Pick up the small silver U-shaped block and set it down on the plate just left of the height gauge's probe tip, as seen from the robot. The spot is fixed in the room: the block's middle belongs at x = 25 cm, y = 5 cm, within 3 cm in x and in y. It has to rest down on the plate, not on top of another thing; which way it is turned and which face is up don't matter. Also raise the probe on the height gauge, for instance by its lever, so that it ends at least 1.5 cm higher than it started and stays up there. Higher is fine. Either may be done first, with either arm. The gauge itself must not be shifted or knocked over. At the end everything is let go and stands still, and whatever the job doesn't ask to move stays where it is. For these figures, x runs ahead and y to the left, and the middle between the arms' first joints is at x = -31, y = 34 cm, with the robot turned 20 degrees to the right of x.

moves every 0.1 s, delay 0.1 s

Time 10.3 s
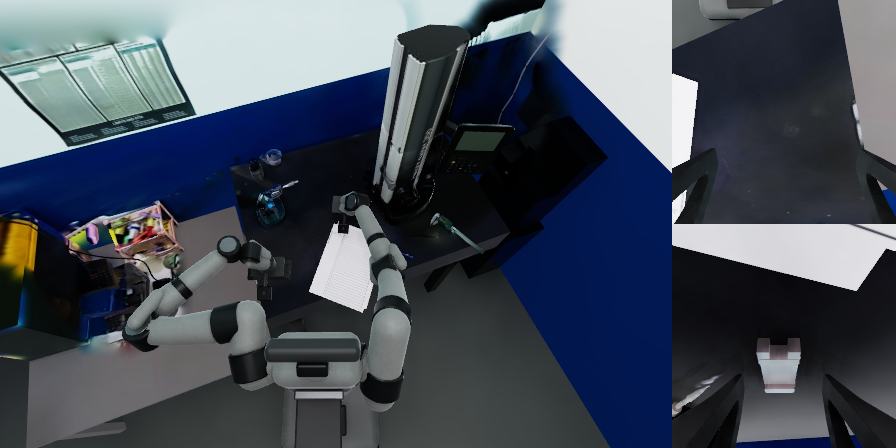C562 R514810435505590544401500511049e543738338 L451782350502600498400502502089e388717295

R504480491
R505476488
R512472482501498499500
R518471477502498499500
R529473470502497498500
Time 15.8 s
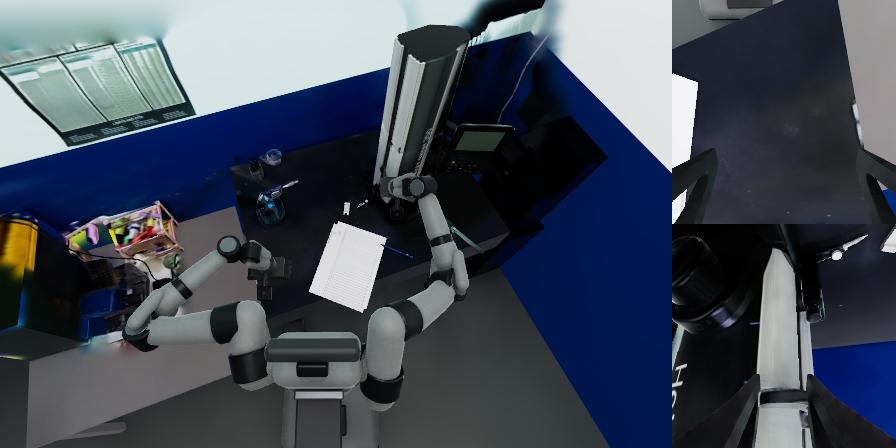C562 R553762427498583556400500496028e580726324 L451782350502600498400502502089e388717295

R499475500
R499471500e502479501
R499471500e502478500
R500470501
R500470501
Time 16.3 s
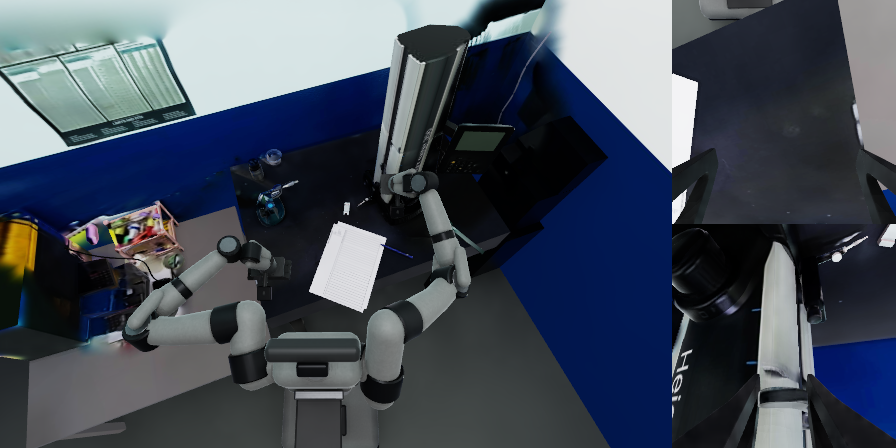C562 R553758427498583555400500497028e580722324 L451782350502600498400502502089e388717295

R499469501
R499473501
R499477501
R499489501e502490498
R499497501e503495497
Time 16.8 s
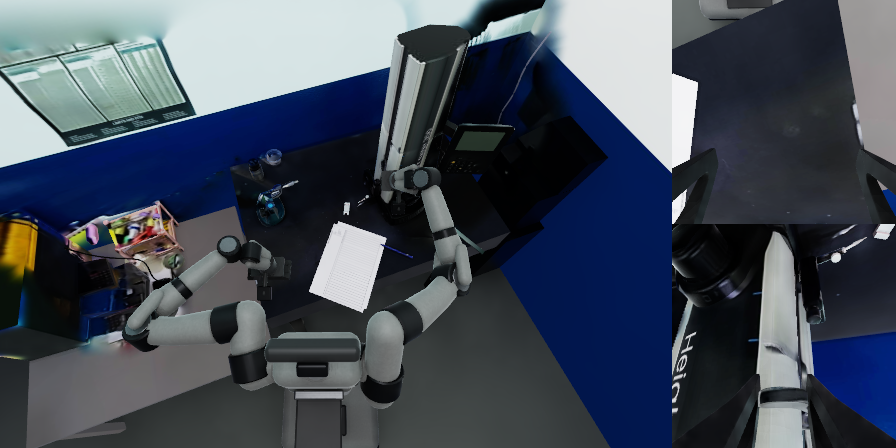C562 R553753427498583555400500496028e579718325 L451782350502600498400502502089e388717295

R500498500502499499518
R500500500501499499518
R500499500501500499516
R495499500
R495499500
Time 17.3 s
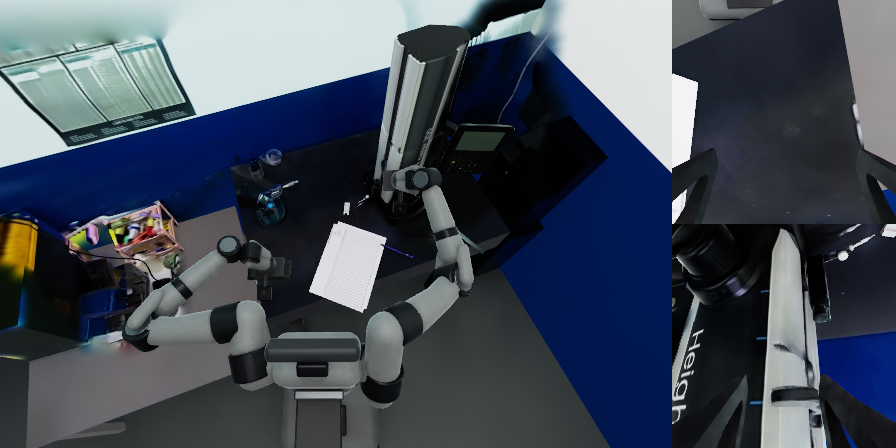C562 R555753427499583556400501497045e580717324 L451782350502600498400502502089e388717295

R494499499
R495499499
R494499499
R495499499
R497500500
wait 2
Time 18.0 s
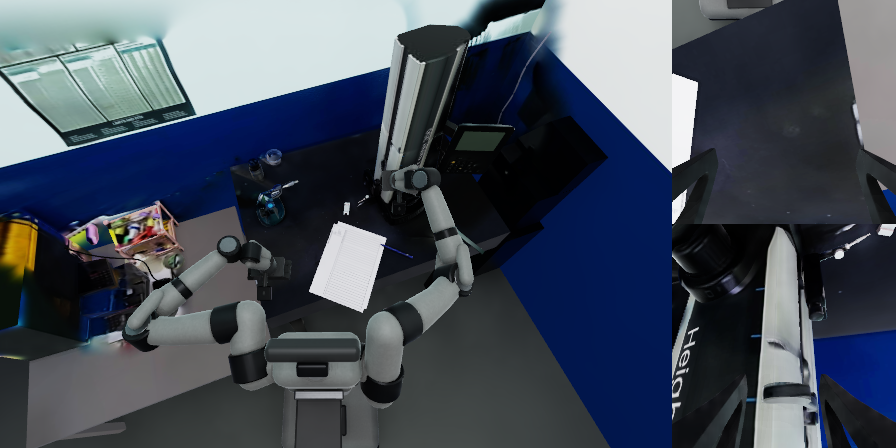C562 R554752427498583556400501496045e581717323 L451782350502600498400502502089e388717295

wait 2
R500498494
R500497487
R502495478
R505495473
R505497472
R507498475
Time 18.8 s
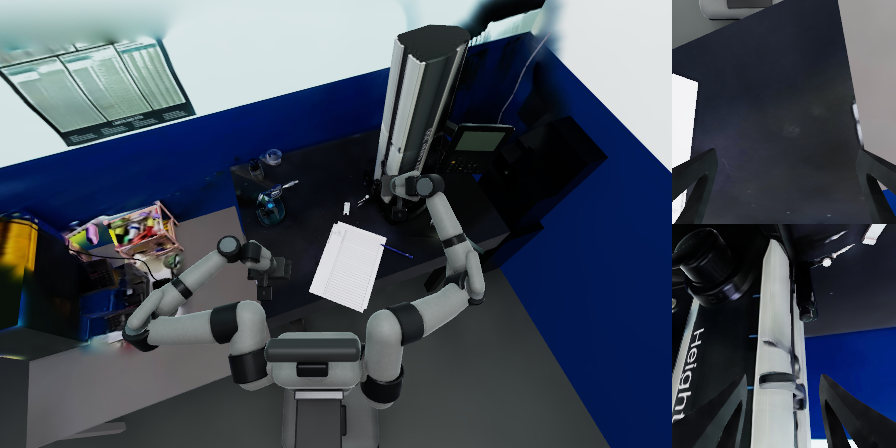C562 R553749419497582557400500495045e586714317 L451782350502600498400502502089e388717295

R505500482
R504501488
R502503494
R500502497
R500502499
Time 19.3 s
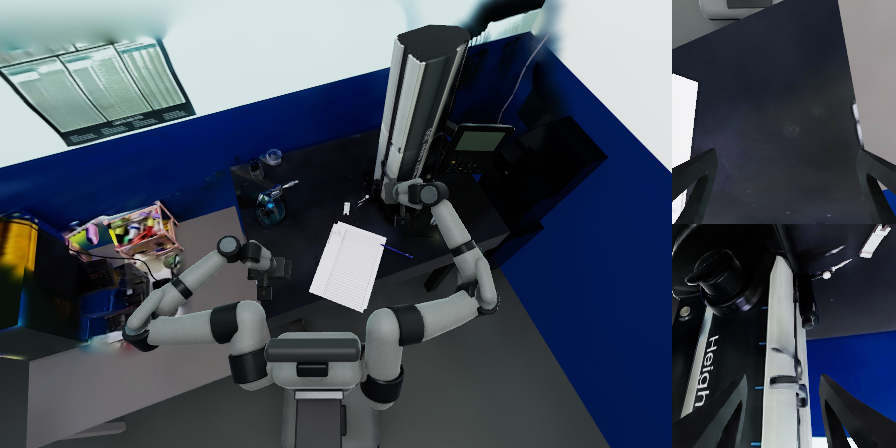C562 R554747413498582557400500496045e591711311 L451782350502600498400502502089e388717295

R500502499
R500502499
R500502499
hold
hold
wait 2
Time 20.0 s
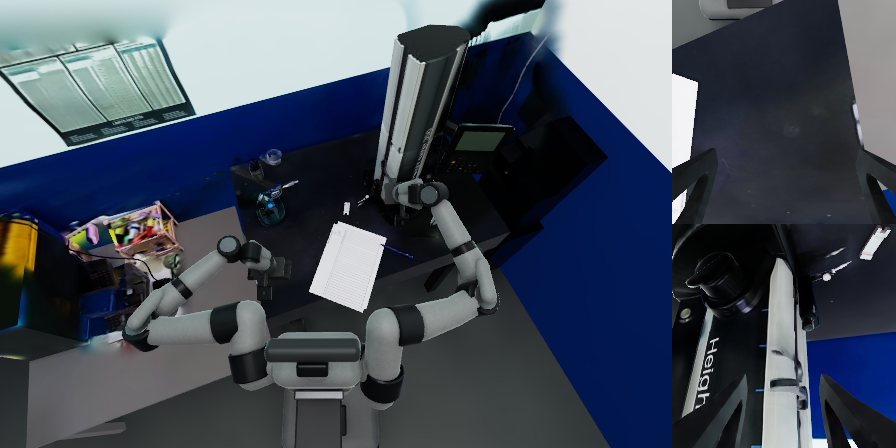C562 R554748412498582557400500496045e591711311 L451782350502600498400502502089e388717295

hold
hold
hold
hold
hold
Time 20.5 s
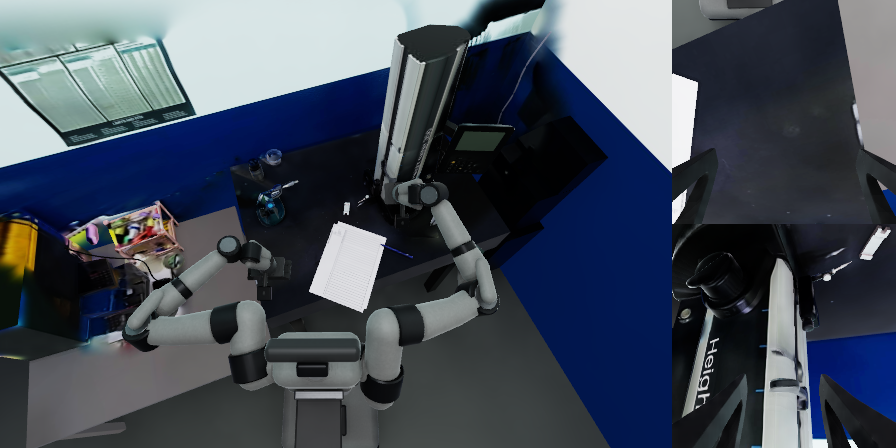C562 R554748412498582557400500496045e591711311 L451782350502600498400502502089e388717295

hold
hold
hold
hold
hold
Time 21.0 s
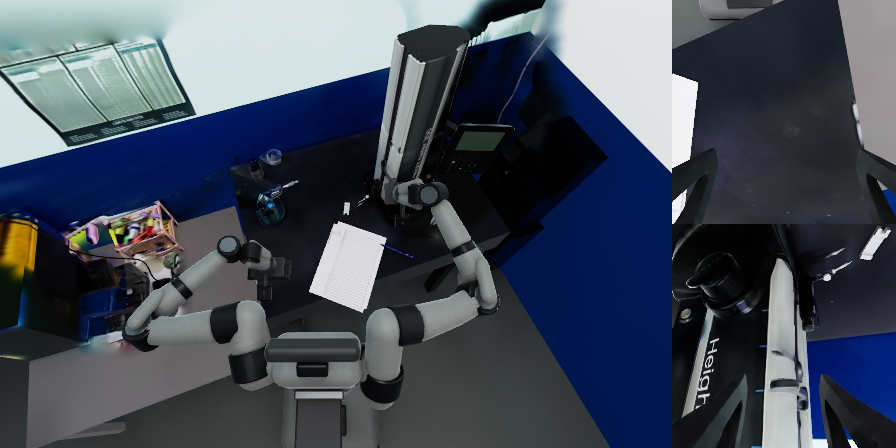C562 R554748412498582557400500496045e591711311 L451782350502600498400502502089e388717295

done
